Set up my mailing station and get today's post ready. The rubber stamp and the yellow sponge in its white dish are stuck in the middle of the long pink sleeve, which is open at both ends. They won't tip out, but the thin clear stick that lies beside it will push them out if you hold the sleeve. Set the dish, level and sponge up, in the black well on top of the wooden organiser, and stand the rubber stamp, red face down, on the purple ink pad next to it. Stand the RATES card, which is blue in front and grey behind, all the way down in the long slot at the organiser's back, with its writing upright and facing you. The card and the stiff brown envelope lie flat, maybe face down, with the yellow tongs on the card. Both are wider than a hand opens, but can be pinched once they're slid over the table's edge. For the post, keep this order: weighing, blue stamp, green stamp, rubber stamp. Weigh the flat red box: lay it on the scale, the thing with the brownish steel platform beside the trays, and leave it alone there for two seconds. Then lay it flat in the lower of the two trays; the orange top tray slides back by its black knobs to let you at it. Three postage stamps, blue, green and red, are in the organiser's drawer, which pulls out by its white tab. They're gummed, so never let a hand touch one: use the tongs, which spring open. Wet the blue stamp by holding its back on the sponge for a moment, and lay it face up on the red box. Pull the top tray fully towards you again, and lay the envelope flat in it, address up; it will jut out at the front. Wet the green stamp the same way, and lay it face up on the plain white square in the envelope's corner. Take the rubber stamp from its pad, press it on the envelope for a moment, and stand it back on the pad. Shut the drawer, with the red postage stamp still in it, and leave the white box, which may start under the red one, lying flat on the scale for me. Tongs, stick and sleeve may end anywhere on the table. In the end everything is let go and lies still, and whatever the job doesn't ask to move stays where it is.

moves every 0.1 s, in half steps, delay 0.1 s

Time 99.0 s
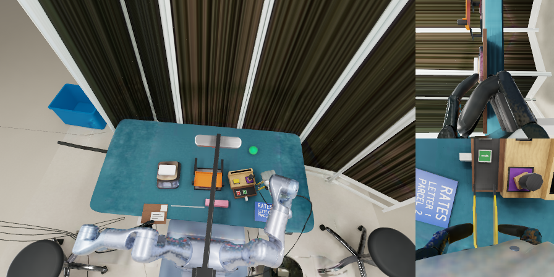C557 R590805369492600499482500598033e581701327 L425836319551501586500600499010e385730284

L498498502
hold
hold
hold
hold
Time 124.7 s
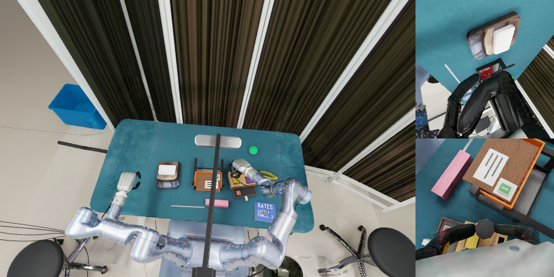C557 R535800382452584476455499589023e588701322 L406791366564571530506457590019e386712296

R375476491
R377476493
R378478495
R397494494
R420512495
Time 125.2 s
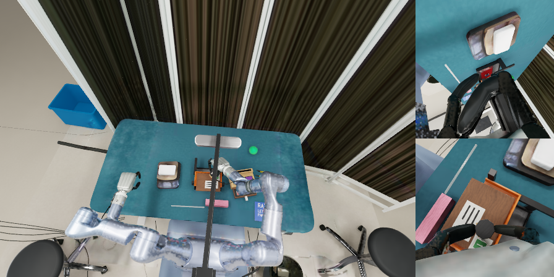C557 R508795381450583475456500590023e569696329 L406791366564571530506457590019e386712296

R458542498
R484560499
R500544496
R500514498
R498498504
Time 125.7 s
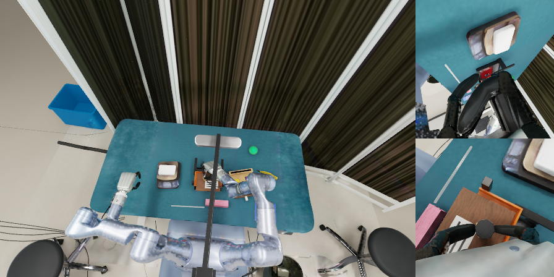C557 R500804380450583475456501590023e560704332 L406791366564571530506457590019e386712296

hold
R498502500
R498506500
R498508498
R500506498
hold
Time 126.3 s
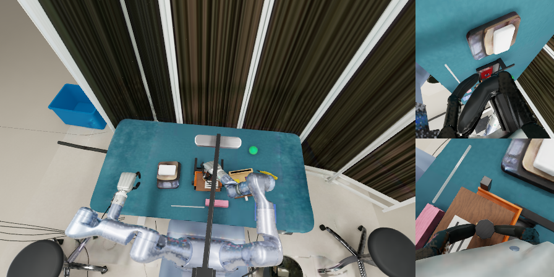C557 R500805380450583475456500590023e560704332 L406791366564571530506457590019e386712296

hold
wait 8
R504468500
R510434499
R549444511
R587476511
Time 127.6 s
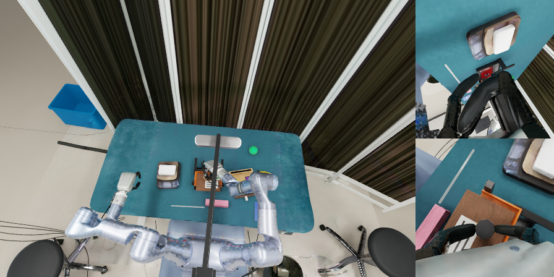C557 R502798380450583475455500590023e563699330 L406791366564571530506457590019e386712296

R619506507
R625510509
R631514511
R631514511
R631516509
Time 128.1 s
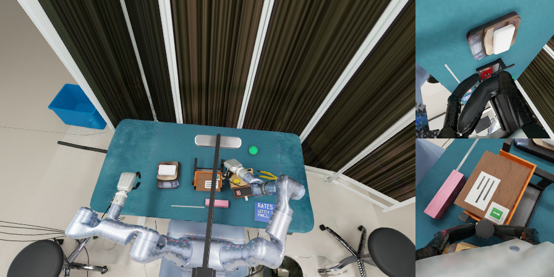C557 R535801381448582475456500590023e589702322 L406791366564571530506457590019e386712296

R633518509
R635518508504498494490
R635516508504496494490
R605528506504496496490
R574546500504496496490
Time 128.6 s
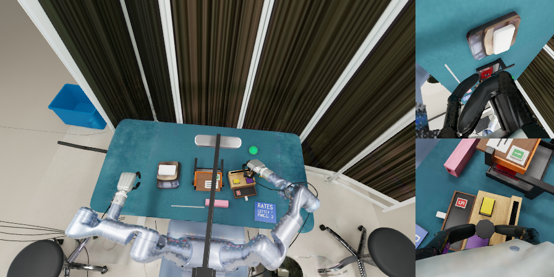C557 R568806384450583476457500590023e602709315 L406791366564571530506457590019e386712296

R528542496
R506534498
R494514500500498502529
R498502502500498500529
R498498502500498500516
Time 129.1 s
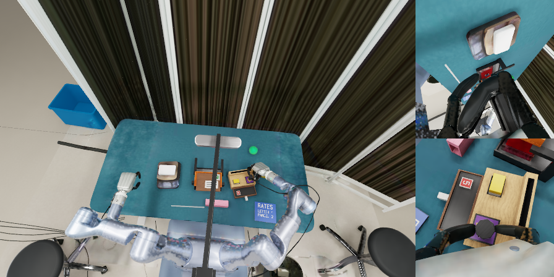C557 R572813383450583475456500590030e602717315 L406791366564571530506457590019e386712296

R496496502500500502505
R498496502
R498496502
R498496502
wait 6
R500466500502498498500
R500430498
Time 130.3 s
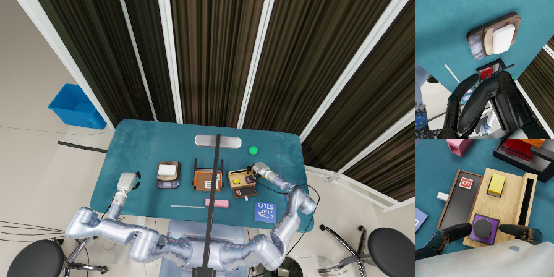C557 R571812383450583475456500590038e602716315 L406791366564571530506457590019e386712296

R501442486508494492496
R500472468513488483500
R497504448517484477493
R497520442523482473494
R494530432521482475490
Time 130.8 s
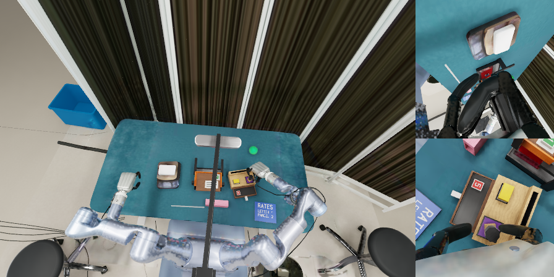C557 R570805374470594484442496582036e607705309 L406791366564571530506457590019e386712296

R492528432521482475492
R492528432523480475489
R490528432523480477492
R490532432523480475492
R490532430523480475494
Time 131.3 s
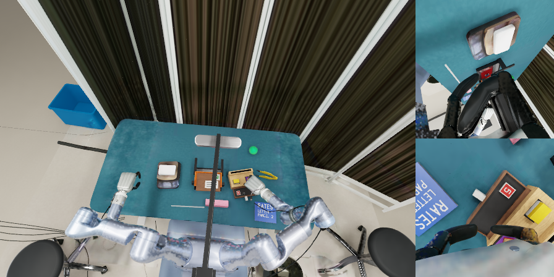C557 R569811359496600502427496568015e613710301 L406791366564571530506457590019e386712296

R491540438517482479491
R491546446513486483494
R492558468508492492500e507566480
R495572484
R498544494
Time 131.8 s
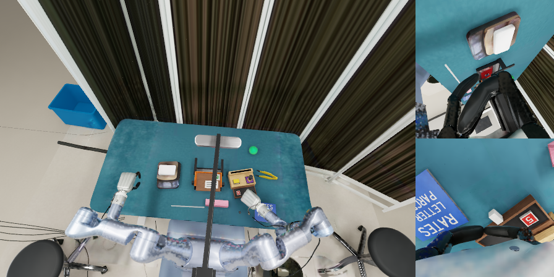C557 R568823348511598516418500558000e616723295 L406791366564571530506457590019e386712296

R496514494
hold
hold
R500502498
R500502498
R500502498
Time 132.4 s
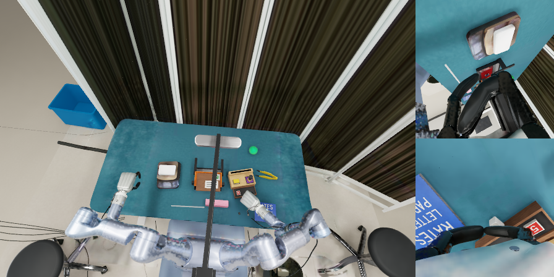C557 R567826348510598515418500558000e616728295 L406791366564571530506457590019e386712296

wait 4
R500522498
R500546498500498498500
R498540508
R495524522
R492510537
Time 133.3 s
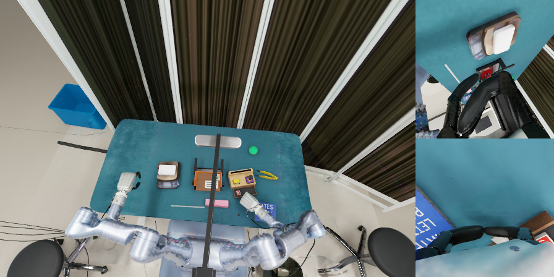C557 R568833348511598515418501557000e614733296 L406791366564571530506457590019e386712296

R488502545
R491498551
R491498549
R493498546
R492498544
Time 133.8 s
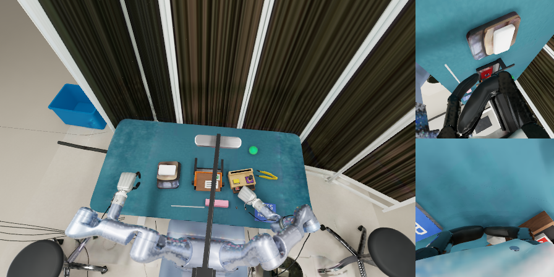C557 R565834359511598515418501557000e611734301 L406791366564571530506457590019e386712296

R494498534
R495498524
R497498512
R498498506
R500496506
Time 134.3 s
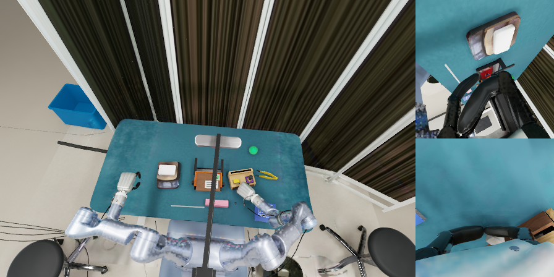C557 R564835364511598515418501557000e608734304 L406791366564571530506457590019e386712296

R500496506
R500498504
R500498504
R500496504
R500498504
R500498504
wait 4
R503484490
R505470476
R520476469494518508514
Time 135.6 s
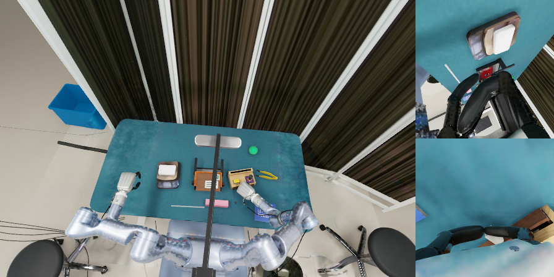C557 R564831364511598516418500557000e610733303 L406791366564571530506457590019e386712296

R534486468487534515510
R544494467483544517514
R544498465483546517512
R544500461483546517518
R544500463483546519515
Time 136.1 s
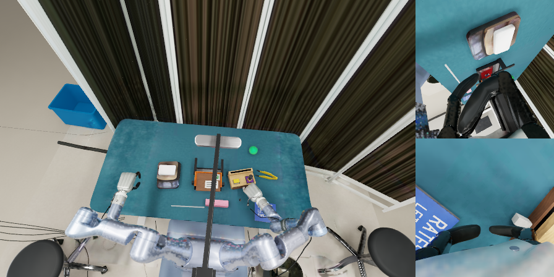C557 R573828357501600504440498580015e615729296 L406791366564571530506457590019e386712296

R544500465483546519519
R544500465483546519515
R544498465483544519519
R544498463483546519515
R544498465483546517519
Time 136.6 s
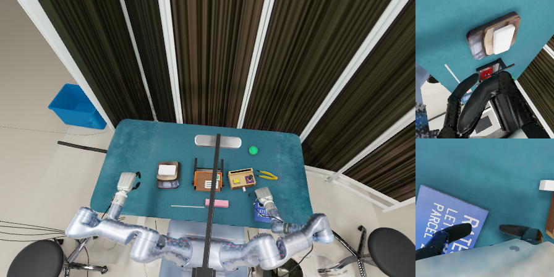C557 R585827350483598493478503598041e618726289 L406791366564571530506457590019e386712296

R542500466481546519515
R536508470485540517516
R530520470487532513512
R515516479492518508507
R501508490496504504500
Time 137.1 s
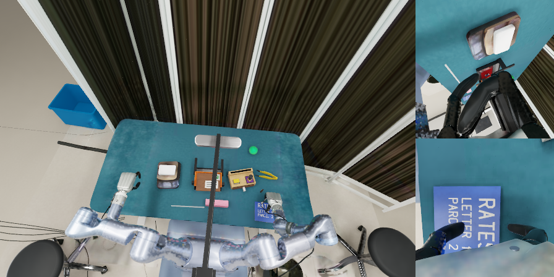C557 R595828344467594490512514598061e619722287 L406791366564571530506457590019e386712296

R494504492
R496504494
R496502494
R496502494
R498502494
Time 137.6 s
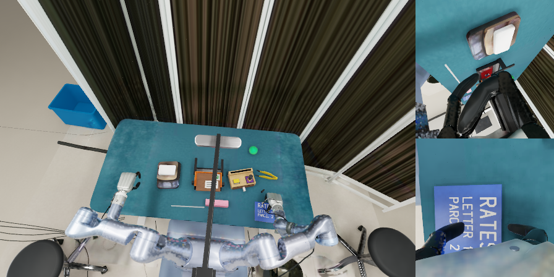C557 R595829343466593490512515598061e619722287 L406791366564571530506457590019e386712296

R500502496
hold
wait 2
R500506500
R500512500
R498514500
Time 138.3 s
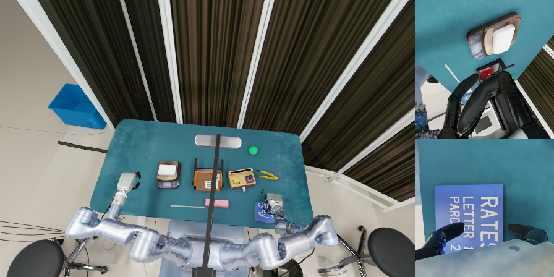C557 R595829343466593489512516598061e619722287 L406791366564571530506457590019e386712296

R496514498
R498512498
R498510498
R498508500
R496508500
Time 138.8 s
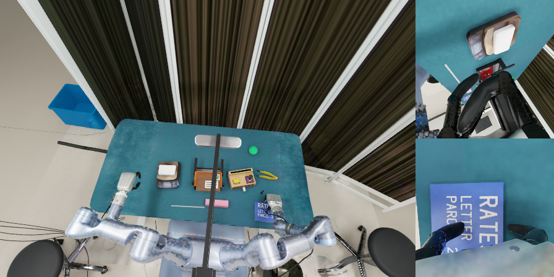C557 R595832343466593489512516598061e619725287 L406791366564571530506457590019e386712296

R498506500
R498506500
R500500500
hold
R500498500
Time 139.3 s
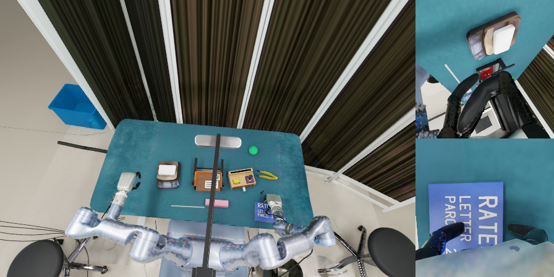C557 R595833343466593489512516598061e619725287 L406791366564571530506457590019e386712296

hold
R495500490
R493500478
R494502464
R494502456
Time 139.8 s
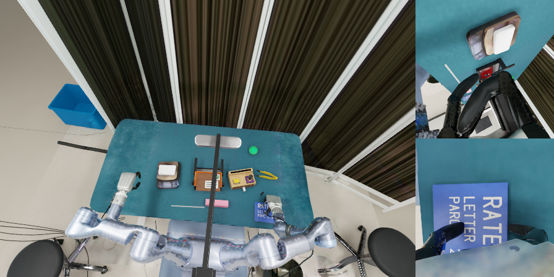C557 R594832340466593489512516598061e619725285 L406791366564571530506457590019e386712296

R491502452
R491500452
R493500452
R493500454
R494500464
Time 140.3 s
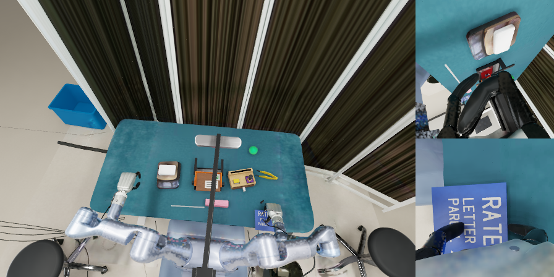C557 R593833328466593489512516598062e621726277 L406791366564571530506457590019e386712296

R494502472
R497500486
R498500494
hold
hold
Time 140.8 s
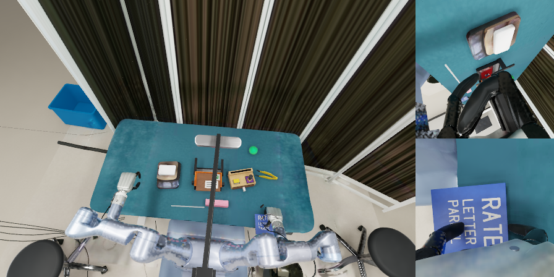C557 R592833323466593489512516598062e621726273 L406791366564571530506457590019e386712296

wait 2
R498476504
R498450508500502502500
R504456502501520516500
R506474492502536528500
R505490478498542534500
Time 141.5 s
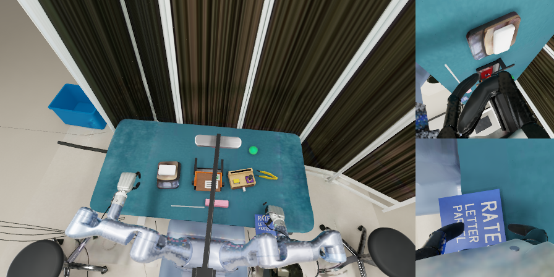C557 R591825323456590494520517597062e622720272 L406791366564571530506457590019e386712296

R501494478498546538500
R503496476498546538496
R503496478500544538500
R503496478500544536500
R503496478498544536500
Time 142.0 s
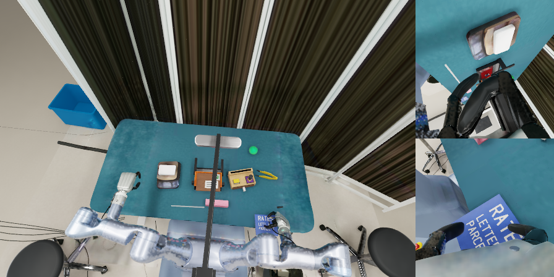C557 R591823318429568518550530581062e621717261 L406791366564571530506457590020e386712296

R503496478498546538500
R503496476498544538500
R501496476498544538494
R501496478500544538494
R501496478500544538500
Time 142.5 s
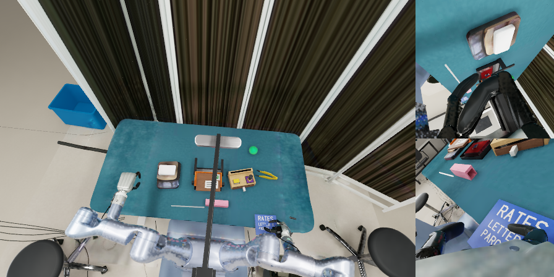C557 R591822312424541551565553555060e619716249 L406791366564571530506457590020e386712296

R497496476498544538500
R497496478500544540496
R499496478500546540500
R499496476498544538500e471502452
R497496478500544538500
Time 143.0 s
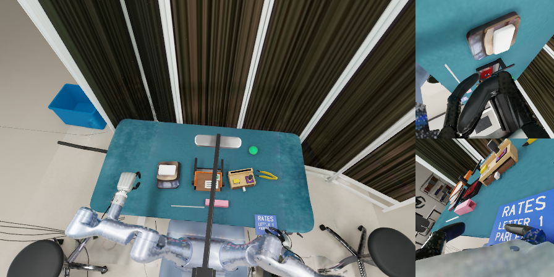C557 R591821307442515580558576527055e612716236 L406791366564571530506457590020e386712296

R497496478500544538495
R497496478500546540495
R499496480500546540500
R499496480500546540500
R499494480500546540500
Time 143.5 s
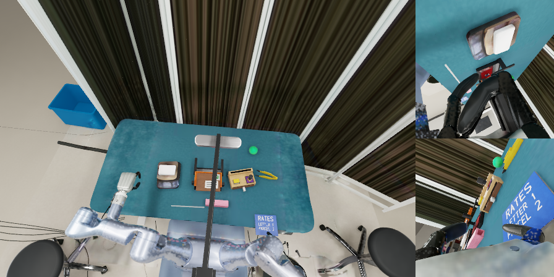C557 R591820301478500598534594507050e602718223 L406791366564571530506457590020e386712296

R497494478500546540500
R499504482500540536494
R499514486500536532494
R502536492501524520500
R500554494501514512500
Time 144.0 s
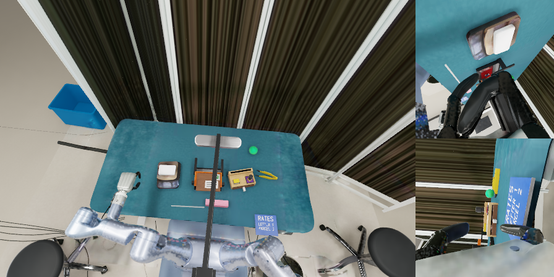C557 R590822296514500599504600500043e594721216 L406791366564571530506457590020e386712296

R500570498500508506500
R496576502
R496546504
R498512506
R500498504
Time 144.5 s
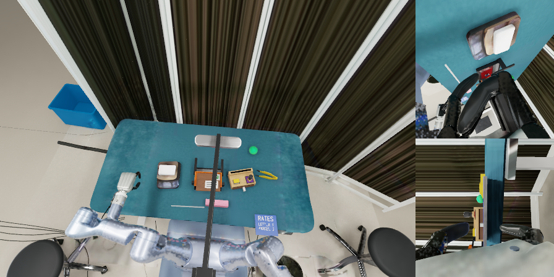C557 R590836295520500598500600500043e590735217 L406791366564571530506457590020e386712296

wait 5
R505500520500492500500
R512500539500484500500
R510500539500488500500
R502502532
R497502524
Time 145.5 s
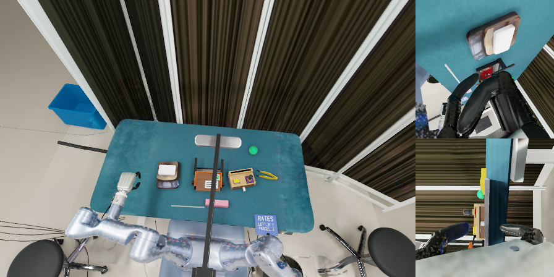C557 R592836302512500599500600500043e597735222 L406791366564571530506457590020e386712296

R497500522
R501502510
R500500502
R502502498498500500460
R502502498498500500460
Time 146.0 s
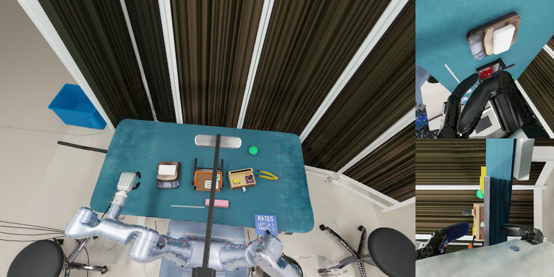C557 R591836306512500599500600500026e601736225 L406791366564571530506457590020e386712296

R502502498500502500495
hold
hold
hold
hold
